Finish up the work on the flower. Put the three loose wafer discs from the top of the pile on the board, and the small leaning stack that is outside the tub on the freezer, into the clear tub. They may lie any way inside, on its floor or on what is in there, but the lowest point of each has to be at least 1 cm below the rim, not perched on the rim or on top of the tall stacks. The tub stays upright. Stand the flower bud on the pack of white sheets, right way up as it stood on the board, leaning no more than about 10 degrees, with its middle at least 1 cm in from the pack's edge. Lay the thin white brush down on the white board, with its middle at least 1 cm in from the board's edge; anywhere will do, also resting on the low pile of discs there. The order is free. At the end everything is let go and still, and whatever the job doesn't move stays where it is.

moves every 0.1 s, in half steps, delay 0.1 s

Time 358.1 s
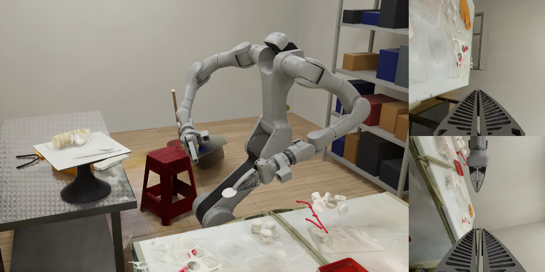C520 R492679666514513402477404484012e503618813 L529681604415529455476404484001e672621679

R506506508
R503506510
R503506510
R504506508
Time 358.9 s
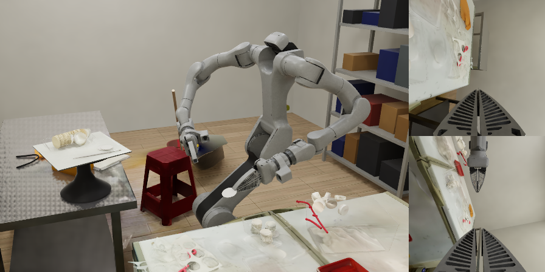C520 R492679668515513402476404484012e503618814 L529681604415529455476404484001e672621679

R503502503
hold
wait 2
L499502502499504497500e502496494
L502508507495512490500e507488481
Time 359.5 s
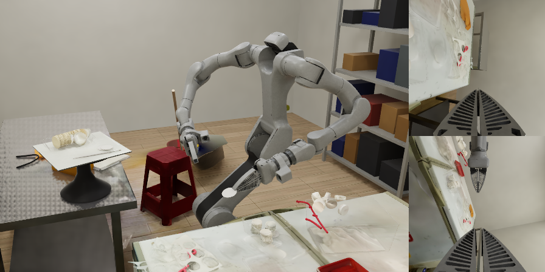C520 R492679668515513402476404484012e503618814 L529680604415529456475404485001e672619677

L507520517490524480500e513474462
L514530526486536467500e519460445
L525540530481546457500e518448430
L540544531477554451500e515438421
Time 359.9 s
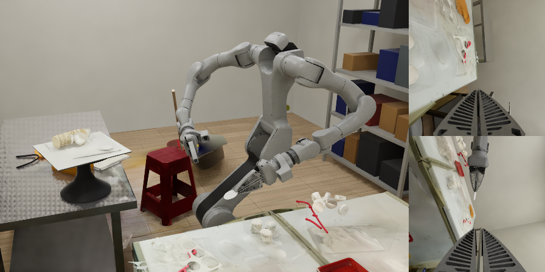C520 R492679668515513402476404484012e503618814 L533685607415543471454411501001e675613668

L558546527473558446500e509430414
L580546514471558439500e502424411
L595538496468558435500e493422413
L600522476465556437500e483424416
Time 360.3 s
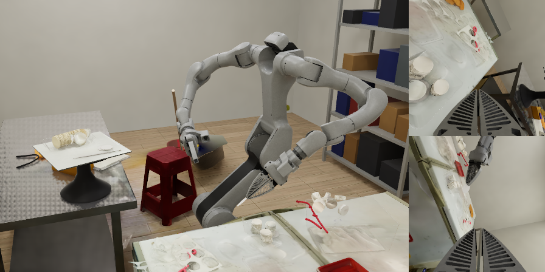C520 R492679668515513402476404484012e503618814 L548693607432572489431441541001e675599652

L597502460464552440500e479426422
L588486449464546447500e473434433
L575474444467540454500e471442443
L558470444472534460500e472454452
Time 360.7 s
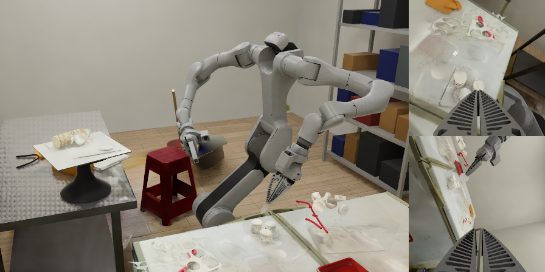C520 R492679668515513402476404484012e503618814 L566690596458590486435481573001e672587639

L543472451475524470500e477468464
L523480472485514482500e486480480
L509492493496506492500e494490492
hold
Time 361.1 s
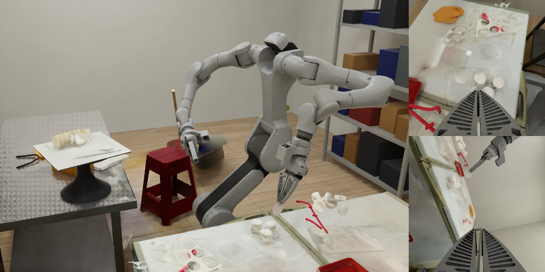C520 R492679668515513402476404484012e503618814 L572686588470593478442500581001e668581634

L498500506
L498500506
L500498506
L501500503
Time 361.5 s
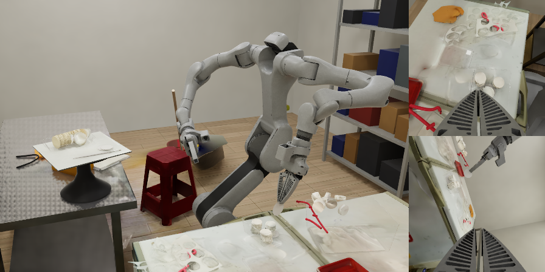C520 R492679668515513402476404484012e503618814 L571686589470593479442500581001e668581633

hold
hold
L502530501501496496500
L504560501505490493500
L499568497504490495500e481546483
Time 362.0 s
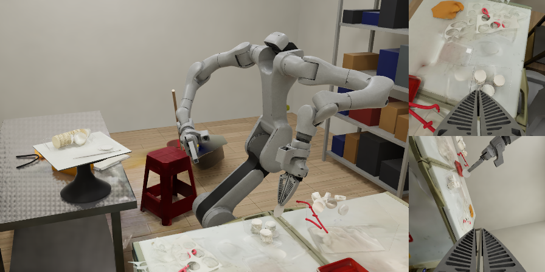C520 R492679668515513402476404484012e503618814 L573693590474594480439500580001e667583632

L495560496503494499500e486554491
L490534486
L493528485
L496530486
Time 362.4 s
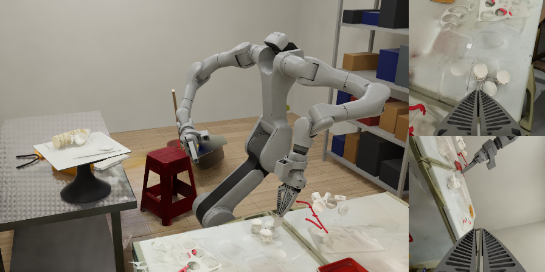C520 R492679668515513402476404484012e503618814 L573703591475595482437498578001e664589630

L496528488
L496522488
L496518488
L498512489
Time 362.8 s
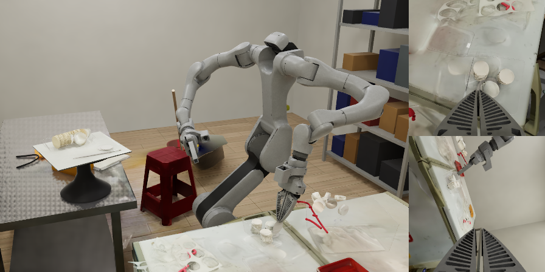C520 R492679668515513402476404484012e503618814 L573708591475595482437498578001e664592630

L498508489
L498508489
L498510489e497516501
L498510489e497516501
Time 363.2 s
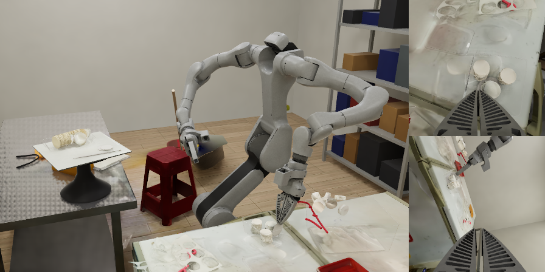C520 R492679668515513402476404484012e503618814 L572710591475595482437498578001e663593629

L498508489
L500506489
L499504491
L501504492
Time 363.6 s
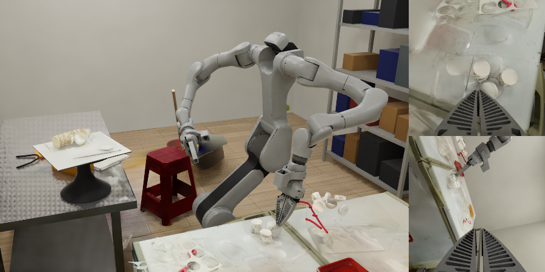C520 R492679668515513402476404484012e503618814 L572711590474595481437498578001e663594630

L503504492
L503504492
L503504492
L503504492
L503502492
L503502492
L503504492
L503504492
L503502492
L505502493
L505502493
L505500491496498499512
L506498489496498499512
L502498494498500499510
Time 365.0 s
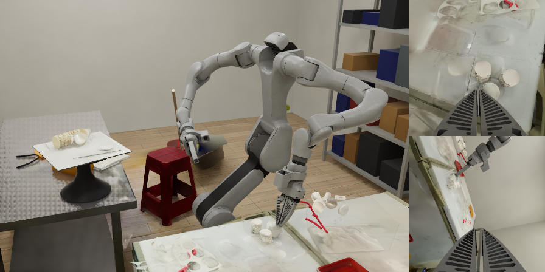C520 R492679668515513402476404484012e503618814 L573711589475595480437499577010e663594630

L497498497
L497470497
L499442497
L502432501
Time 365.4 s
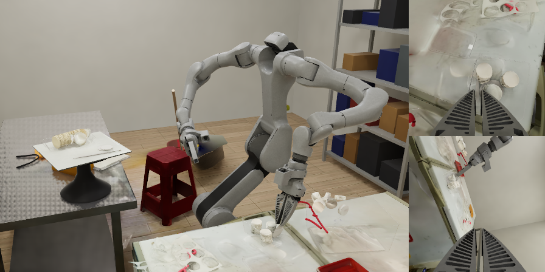C520 R492679668515513402476404484012e503618814 L572705588474595480436499577012e664593630

L505432504
L503462503
L503492503
hold
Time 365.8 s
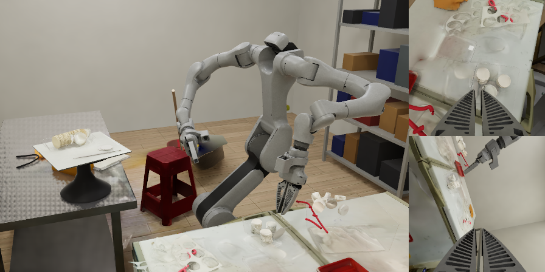C520 R492679668515513402476404484012e503618814 L572697588475595480437500577012e664589630

hold
L471512503500506500495
L444524503500512500495
L431522492497512501500
L450510484496508501500
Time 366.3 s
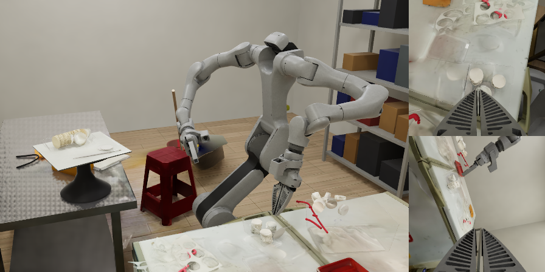C520 R492679668515513402476404484012e503618814 L565701591474595483441498581004e660589625

L457506485496508501500
L460510488497508501500
L460510486497506501500
L469506487496504501500
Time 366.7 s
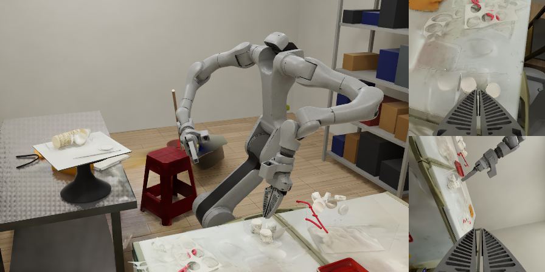C520 R492679668515513402476404484012e503618814 L558704591474595485445498584004e653590620

L473504486495504502500
L479504486496504501500
L481502487e483490488
L483500488
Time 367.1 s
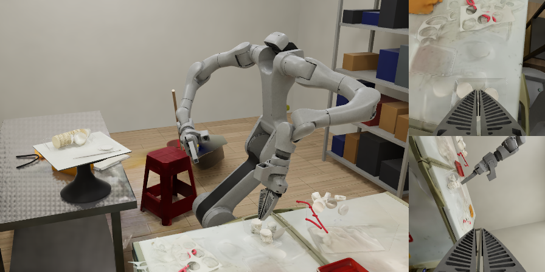C520 R492679668515513402476404484012e503618814 L554705590473595484447499585004e650590618

L489504494497502501500
L490506499
L488504492497502501500
L487500489
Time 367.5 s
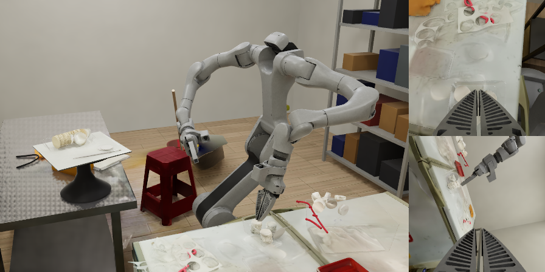C520 R492679668515513402476404484012e503618814 L552706591473595485448498586004e648589616

L492498487
L496498488
L498498489
L498498489
L496498488
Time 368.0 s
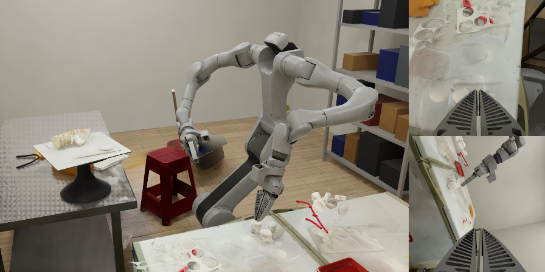C520 R492679668515513402476404484012e503618814 L552706590472595485449499586004e647589616

L496500492
L499500496
hold
hold
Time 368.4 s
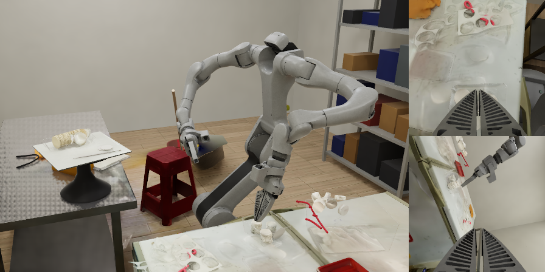C520 R492679668515513402476404484012e503618814 L551706589472595484449499586004e646589615

hold
L497510497505502491496
L496522492510502482500
L494528500509502486500
L493524502
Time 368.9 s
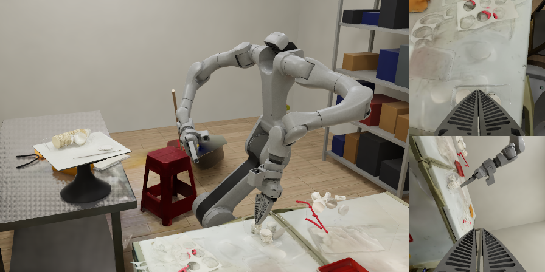C520 R492679668515513402476404484012e503618814 L551710587480597487449501586000e640587612

L495522507
L497518501500498500508e500516500
L500516500e503518503
L495504496
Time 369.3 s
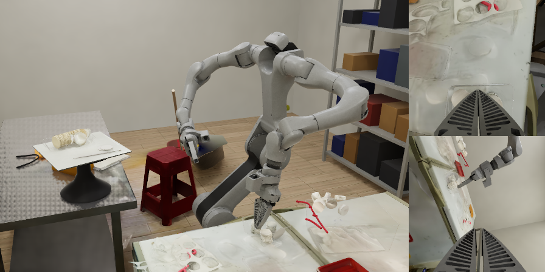C520 R492679668515513402476404484012e503618814 L551714589480597488449500586000e636588610

L493500495
L493500495
L491500497
L489500500e496512499
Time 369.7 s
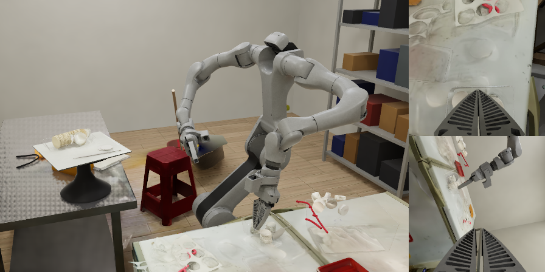C520 R492679668515513402476404484012e503618814 L550714587480597488449500586000e636589610

L489500500e498514499
L487496500
L495498502
L501500504
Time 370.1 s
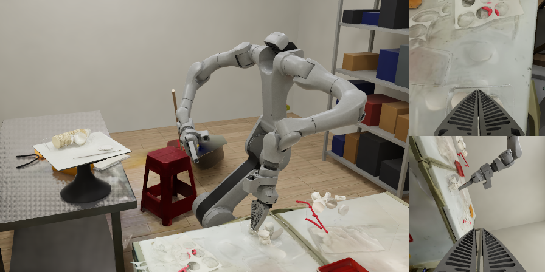C520 R492679668515513402476404484012e503618814 L548714586480597487449500586000e635590610

L502502505
L502502507
L502502507
L500500506
L500500506
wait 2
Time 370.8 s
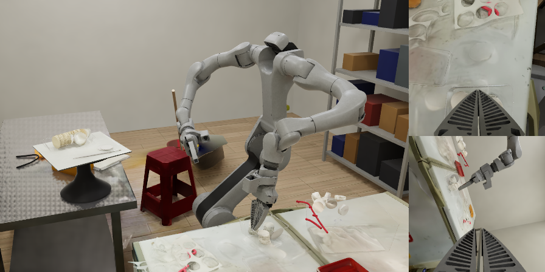C520 R492679668515513402476404484012e503618814 L548714587480597488449500586000e634590610

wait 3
L496500499
L492500497
L491498495
L487498493e498510499
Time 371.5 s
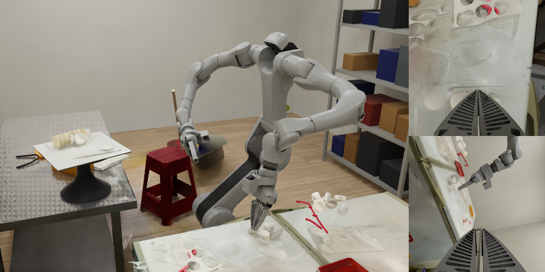C520 R492679668515513402476404484012e503618814 L548714587481597488449500586000e633590610

L486498493e498514499
L484494490
L489496494
hold
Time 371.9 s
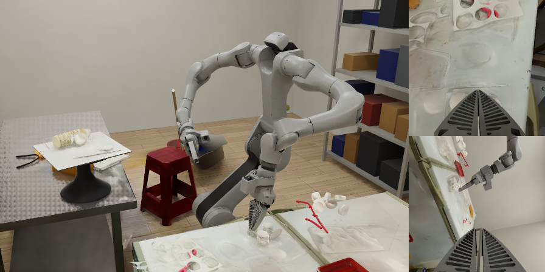C520 R492679668515513402476404484012e503618814 L546714586480597488449500586000e633592609

hold
hold
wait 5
R500500500500500500540 L502492501
R500500500500500500540 L502484501
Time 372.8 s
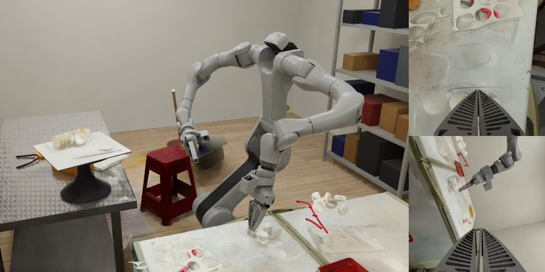C520 R492679668515513402476404484030e503618814 L546713586480597488448500586000e633592609

R500500500500500500540 L505476504
R500500500500500500540 L507474505
R500500500500500500540 L507474505
R500500500500500500524 L507474505
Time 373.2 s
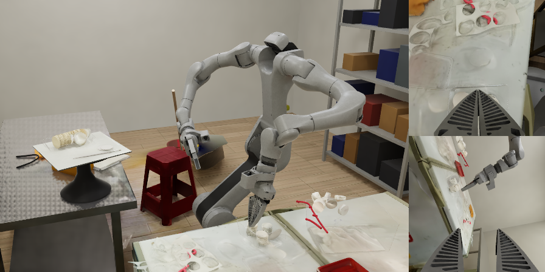C520 R492679668515513402476404484090e503618814 L545708585479597488448500586000e634591610

R500500500500500500510 L506474506
L506476506
L507476505
L507476505
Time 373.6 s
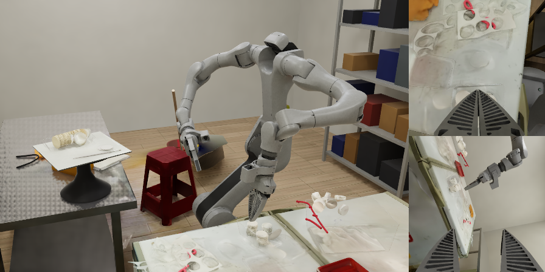C520 R492679668515513402476404484098e503618814 L545702586479597488448500586000e636589610

L514478507499502502540e519482507
L520480509499502504540e531484513
L535492510497502501540
L533488503496500501540
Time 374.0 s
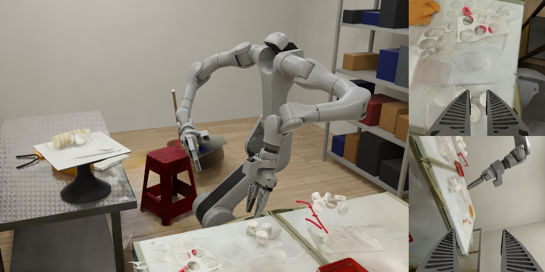C520 R492679668515513402476404484098e503618814 L547696588476596488449498586046e640587612

L531484503496500501540
L527484507497500503537e534478516
L524484511499502504522e533470516
L531496507496502499509
